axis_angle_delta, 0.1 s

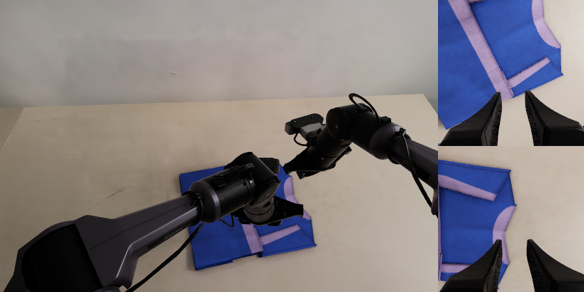R 376 -207 103, 15 6 -99, 31 -95 -1, 29. L 254 -75 120, 14 -19 -97, -18 -97 17, 29. Camera 9 28 704, 60 -3 -80, -5 -100 0

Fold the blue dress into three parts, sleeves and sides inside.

right position: 2.1 0.7 -0.7; rotation: 0.20 -0.47 0.86 2.7; gripper: 3.0
left position: 0.5 -4.4 -0.9; rotation: -0.90 0.18 0.39 3.9; gripper: 3.0
